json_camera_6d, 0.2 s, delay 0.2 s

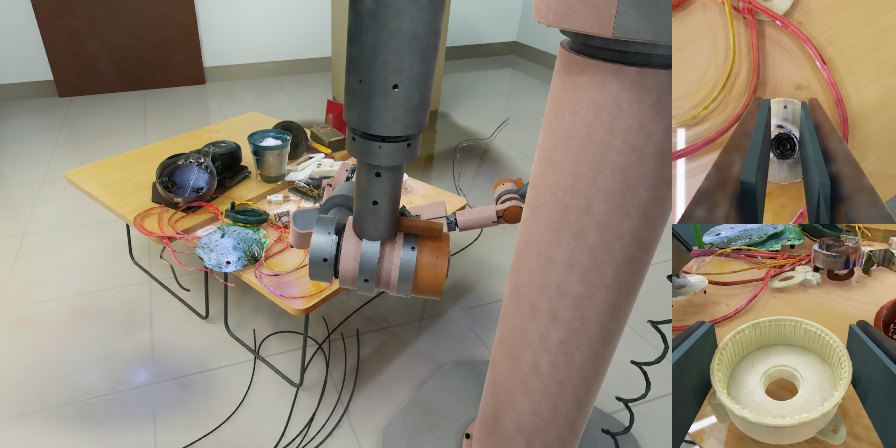R 86 26 1114, -95 17 26, 13 -53 84, 52. L -27 55 1050, -12 44 89, 97 -12 20, 12. Camera 653, 0 -85 -53
{"right": {"position": [0.086, 0.026, 1.114], "rotation": [-0.280, -0.831, -0.480, 0.132, -0.529, 0.838], "gripper": 0.052}, "left": {"position": [-0.027, 0.055, 1.050], "rotation": [-0.196, -0.891, 0.409, 0.973, -0.124, 0.196], "gripper": 0.012}}

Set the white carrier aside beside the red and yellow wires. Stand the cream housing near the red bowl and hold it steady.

{"right": {"position": [0.084, 0.037, 1.122], "rotation": [-0.278, -0.831, -0.482, 0.133, -0.531, 0.837], "gripper": 0.047}, "left": {"position": [-0.027, 0.067, 1.056], "rotation": [-0.199, -0.893, 0.404, 0.973, -0.129, 0.193], "gripper": 0.006}}
